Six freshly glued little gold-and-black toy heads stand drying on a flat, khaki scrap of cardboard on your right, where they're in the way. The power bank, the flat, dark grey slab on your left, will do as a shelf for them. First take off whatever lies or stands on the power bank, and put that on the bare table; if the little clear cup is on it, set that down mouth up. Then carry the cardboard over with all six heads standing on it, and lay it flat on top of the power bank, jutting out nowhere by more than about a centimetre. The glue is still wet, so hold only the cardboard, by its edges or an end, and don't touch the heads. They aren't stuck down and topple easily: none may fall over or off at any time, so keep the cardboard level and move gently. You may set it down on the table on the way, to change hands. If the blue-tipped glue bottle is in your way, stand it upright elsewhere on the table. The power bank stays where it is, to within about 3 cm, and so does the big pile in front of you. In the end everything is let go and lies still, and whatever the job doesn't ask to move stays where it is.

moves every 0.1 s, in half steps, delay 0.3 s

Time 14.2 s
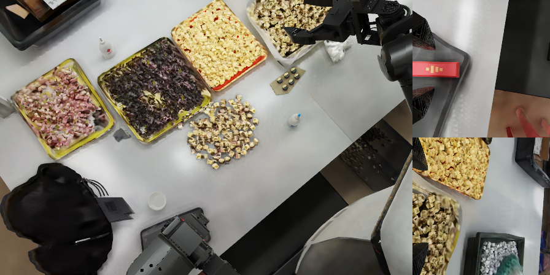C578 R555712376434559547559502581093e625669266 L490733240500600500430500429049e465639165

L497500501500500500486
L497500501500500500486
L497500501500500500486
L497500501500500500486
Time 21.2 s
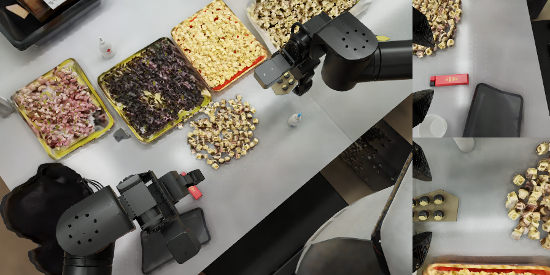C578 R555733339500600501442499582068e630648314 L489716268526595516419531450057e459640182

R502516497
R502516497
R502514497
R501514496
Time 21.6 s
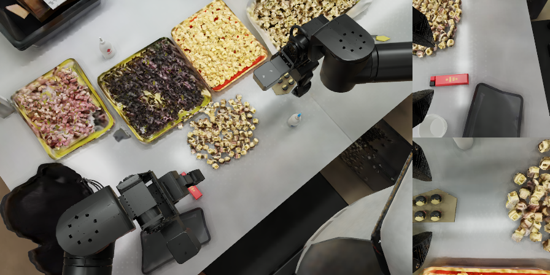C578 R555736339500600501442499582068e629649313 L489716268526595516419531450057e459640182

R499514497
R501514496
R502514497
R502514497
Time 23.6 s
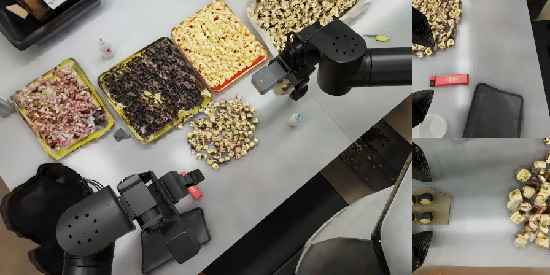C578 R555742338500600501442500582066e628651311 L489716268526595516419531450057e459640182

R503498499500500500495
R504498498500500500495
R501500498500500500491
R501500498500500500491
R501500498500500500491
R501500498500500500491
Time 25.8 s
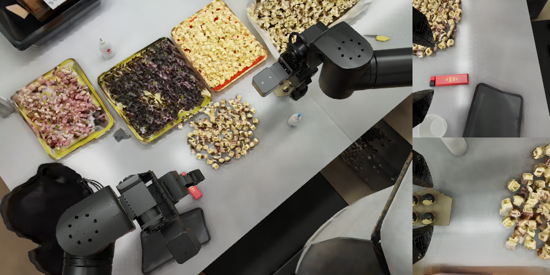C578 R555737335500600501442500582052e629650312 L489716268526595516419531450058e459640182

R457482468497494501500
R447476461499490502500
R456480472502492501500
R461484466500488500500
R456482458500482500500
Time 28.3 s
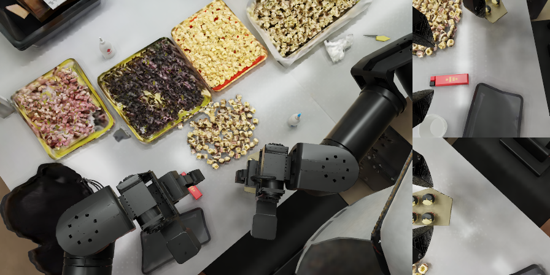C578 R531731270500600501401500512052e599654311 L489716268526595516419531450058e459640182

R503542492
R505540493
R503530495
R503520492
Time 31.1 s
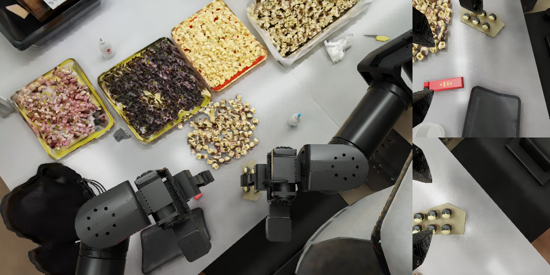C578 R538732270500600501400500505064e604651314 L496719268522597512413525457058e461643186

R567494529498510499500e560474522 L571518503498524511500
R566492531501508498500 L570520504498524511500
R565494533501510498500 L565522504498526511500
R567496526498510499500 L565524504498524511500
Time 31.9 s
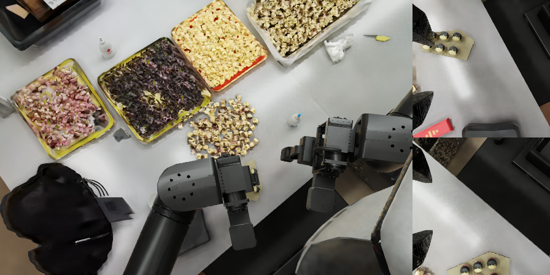C578 R561729283500600501402500519064e628642321 L519727269509600503402509485062e471653202

R532500510 L529514500498512506500
R527500506498504499500 L524510500499510504500
R514500505 L513506502501506503500
R512500504 L512506501499504502500e496492517
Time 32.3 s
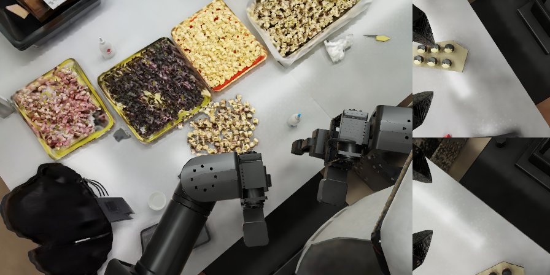C578 R568728286500600501403499523064e635638321 L525730269504600501400504494062e475656207

R513500502 L512508501498504503500e495492521
R515500503498502499500 L512506501499506504500
R515500503 L514506500501506503500
R514498505 L514506500501506503500
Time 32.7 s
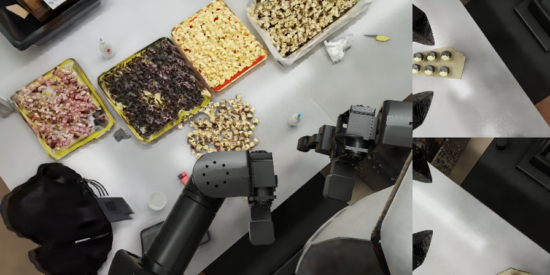C578 R571728288500600501403499525064e639636321 L528732269502600500400502497062e477656210

R512500501500502500500 L512506501
R507500497 L507504500
R505500496 Le494494508
R504502498 Le494492508
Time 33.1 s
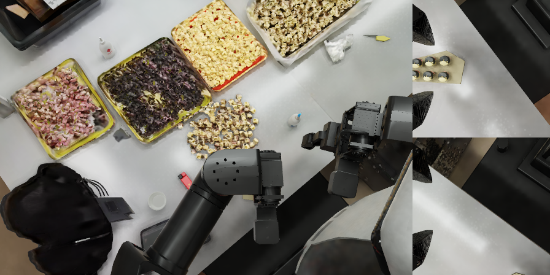C578 R574728289500600501403500526064e642634321 L531733269500600500400500501062e478656212

R502502497
R502502497
R502502497
R502502497
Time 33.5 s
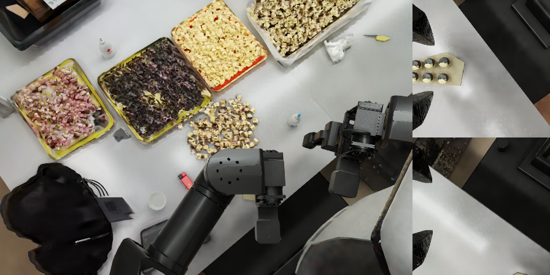C578 R574727289500600501404499527064e642633321 L531733269500600500400500501062e477655213

R502502497
R502502497
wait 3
L499506502
L499512502500502500500
L497512501
L499512502
L499514502
L500512500499502502500
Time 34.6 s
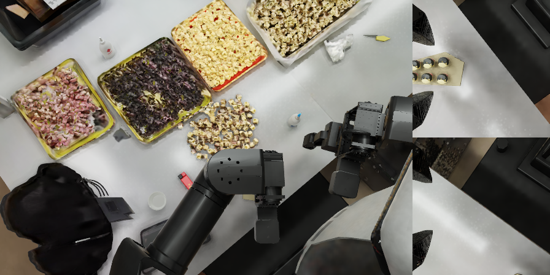C578 R574728289500600501404500527064e643633320 L531735269500600500400500502062e477655214

L501514498
L502516501
L500514500
L501514498
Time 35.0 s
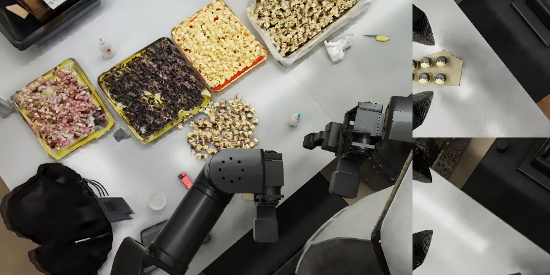C578 R574728289500600501404500527064e643633320 L531737269500600500400500503062e478656214

L501516498
L501510498
L502508497
L501508498
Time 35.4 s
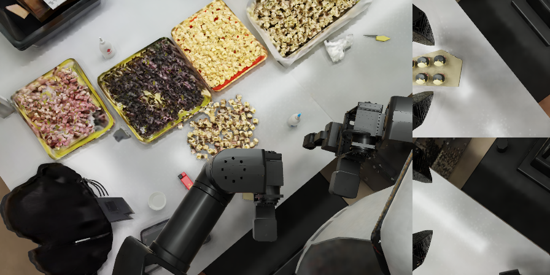C578 R574728289500600501404500527064e643633320 L531740270499600500400499503062e479656214

L501510498
L501510498
L501510498
L500500500
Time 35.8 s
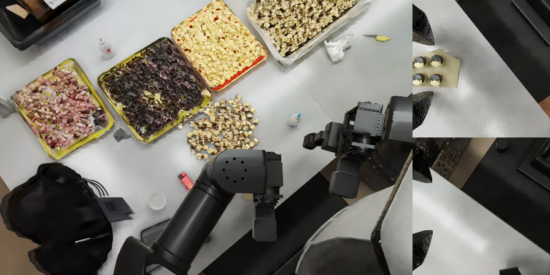C578 R574728289500600501404500527064e643633320 L531741270499600500400499503062e479656215

L500500500
hold
hold
L499500502500500500495
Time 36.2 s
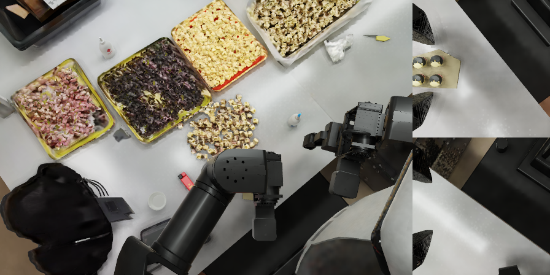C578 R574728289500600501404500527064e643633320 L531741270500600500400500503064e479656215

L499498502500500500495
L500498500500500500491
L500498500500500500492
L501498498500500500491
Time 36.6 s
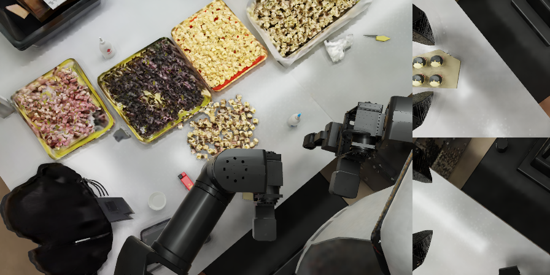C578 R574728289500600501404500527064e643633320 L531741270500600500400500503061e479656215

L501500498500500500491
L501500498500500500491
L501502498500500500491
L501502498500500500492
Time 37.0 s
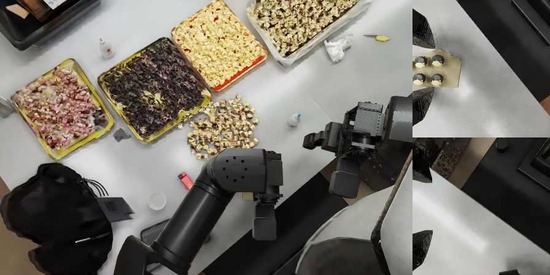C578 R574728289500600501404500527064e643633320 L531741270499600500400499503052e479656215

L501502498500500500495
L501502498500500500495
L501496498500500500506
L501492498
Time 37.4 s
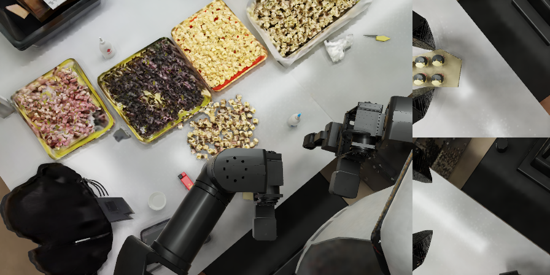C578 R574728289500600501404500527064e643633320 L531741270499600500400499503050e479656215

L501478498
L500468500
L498464503
L497462505
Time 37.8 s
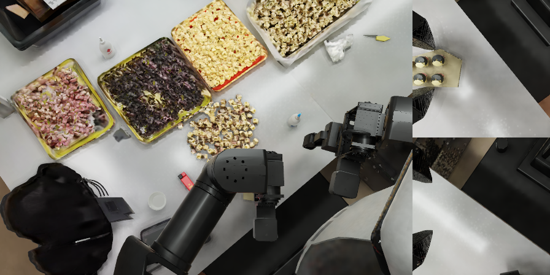C578 R574728289500600501404500527064e643633320 L531740269499600500400499504050e479656215

L497476505
L498492506
hold
hold
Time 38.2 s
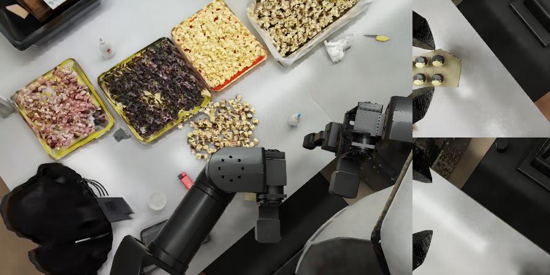C578 R574728289500600501404500527064e643633320 L531733269499600500400499504050e478655214

L489496498500504500500
L480492491500510500500
L464488482500518500500
L455486477500524500500
L443486470500528500500
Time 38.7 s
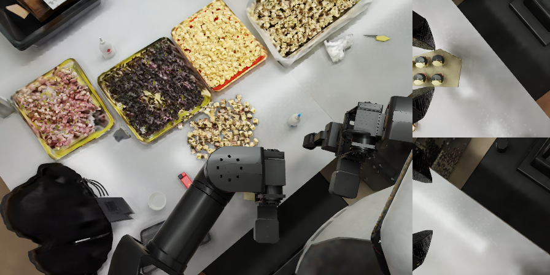C578 R574728289500600501404500527064e643633320 L530732269499600500400499506050e476654214

L438486467500532500500
L456492482502520501500
L459494482502518501500
L449494468500528500500e460462487
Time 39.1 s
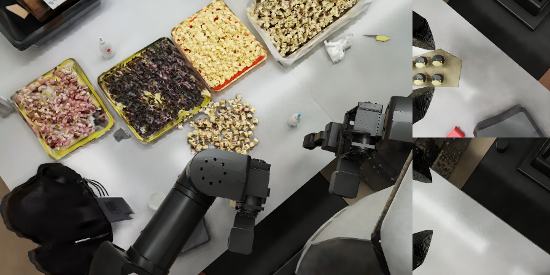C578 R574728289500600501404500527064e643633320 L521730263500600499403500524050e470650212

L458494481502520501500e462460496
L454494478501520503500
L449498465500530500500
L458498476500520500500
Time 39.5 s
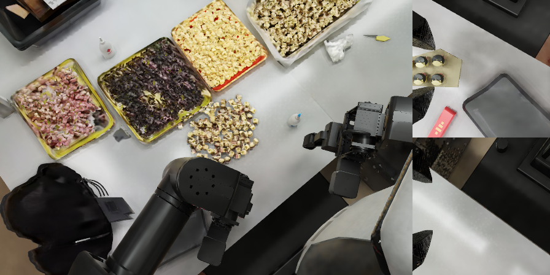C578 R574728289500600501404500527064e643633320 L512729258500600500408500540050e464645209

L464496478500518500500e470462484
L451498469500528500500e457440478
L456496472501520503500
L463496470499522502500
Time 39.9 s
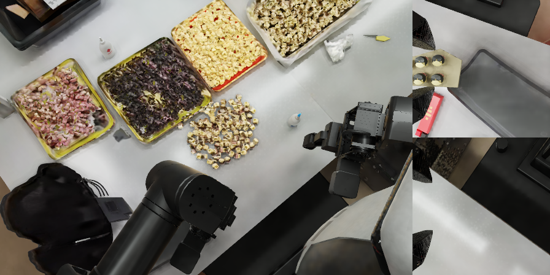C578 R574728289500600501404500527064e643633320 L504729253500600500416500554050e459640205

L452498464500530500500
L460496470499520502500e469434486
L460498463497520501500e471432485
L449500468499528502500
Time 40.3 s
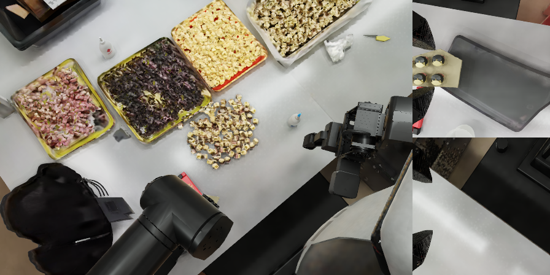C578 R574728289500600501404500527064e643633320 L495729248500600501427500568050e453630201

L457500463498520503500
L471502468497516501500
L469502474500518500500
L469502474499514502500
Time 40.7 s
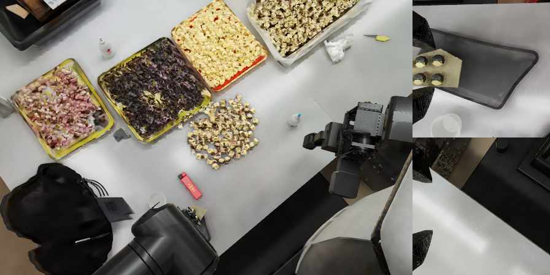C578 R574728289500600501404500527064e643633320 L486729243500600501439499579050e447617196

L479508478497510501500
L485510487498508499500
L486510488
L488512492
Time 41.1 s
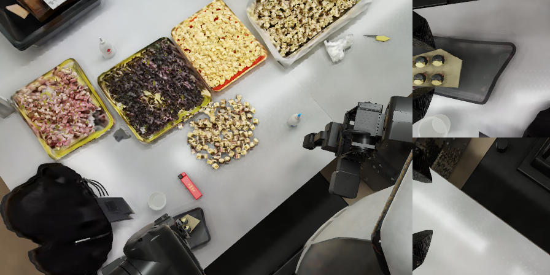C578 R574728289500600501404500527064e643633320 L481729238500600501448499586050e446611192

L491514496
L493514495
L496514495
L497512498
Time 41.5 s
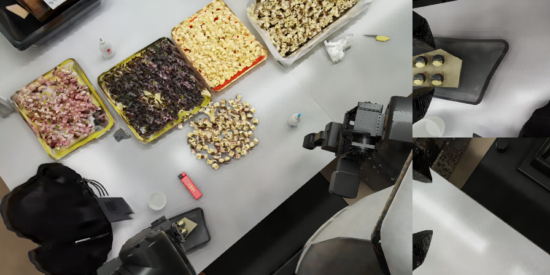C578 R574728289500600501404500527064e643633320 L479732237500600500450500587050e445610191

L497506498
hold
hold
hold
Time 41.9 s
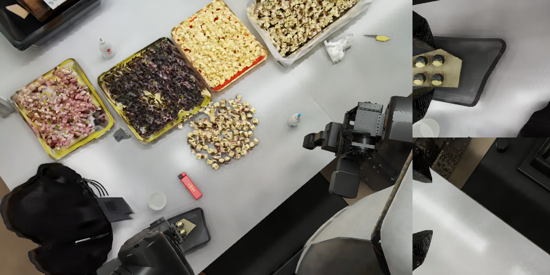C578 R574728289500600501404500527064e643633320 L478734236500600500450500587050e446611191

L500504500
L500508500
L500508500
L500508500
L499508502
L500500500
hold
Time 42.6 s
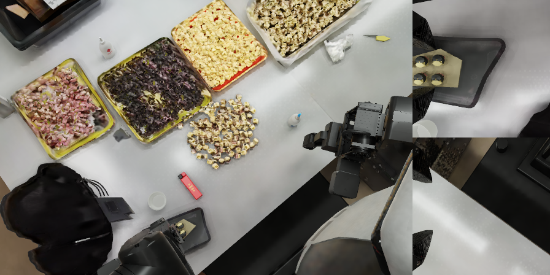C578 R574728289500600501404500527064e643633320 L478735236500600500450500587050e446611191

L500498500
hold
L500500500500500500515
L500500500500500500515
L500500500500500500512
L501500498500500500505
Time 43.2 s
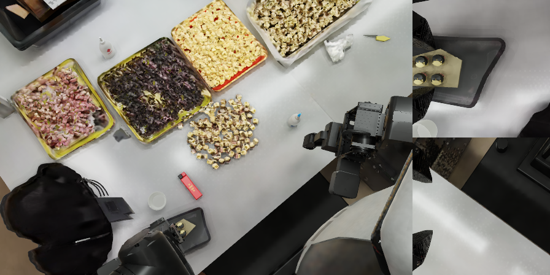C578 R574728289500600501404500527064e643633320 L478735236500600500450500587051e446611191

hold
hold
hold
hold
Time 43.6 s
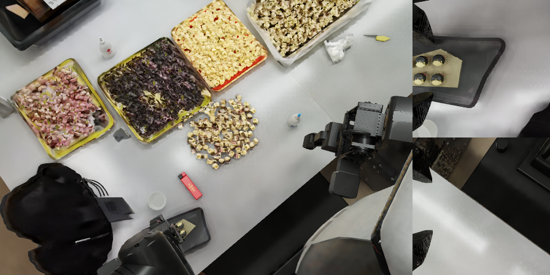C578 R574728289500600501404500527064e643633320 L478735236500600500450500587064e446611191

L500486500
L500472500
L499450502
L499436502
L499434504
L499438504
L501452503
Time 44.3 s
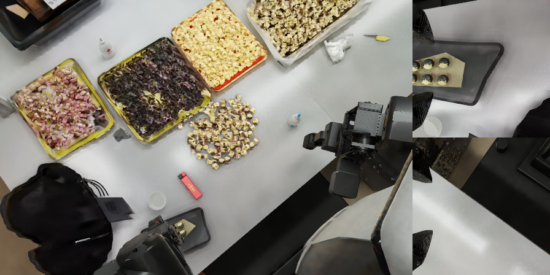C578 R574728289500600501404500527064e643633320 L478728236500600499450501587064e445608189

L499464502
L500480500
L499494502
hold
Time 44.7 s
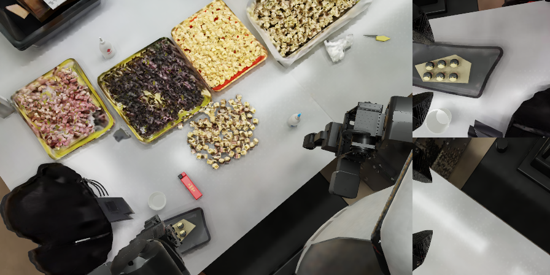C578 R574728289500600501404500527064e643633320 L478717236500600500450500587064e445603185

hold
hold
hold
hold
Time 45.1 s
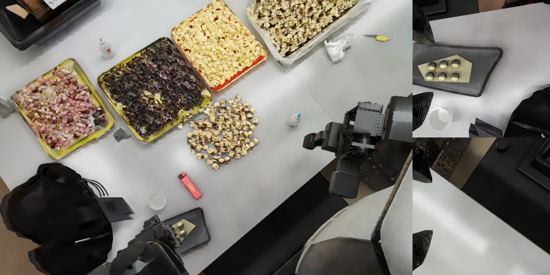C578 R574728289500600501404500527064e643633320 L478715236500600500450500587064e445602184

hold
hold
hold
hold
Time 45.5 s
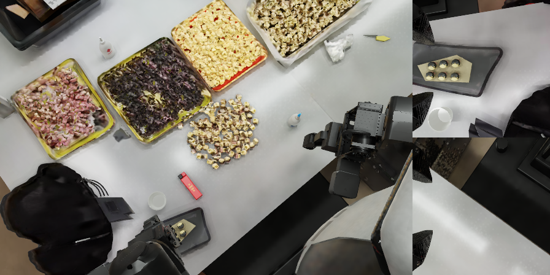C578 R574728289500600501404500527064e643633320 L478716236500600500450500587064e445602184

hold
hold
hold
hold
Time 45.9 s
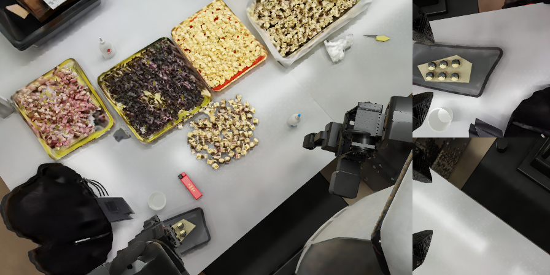C578 R574728289500600501404500527064e643633320 L478716236500600500450500587064e445602184

done
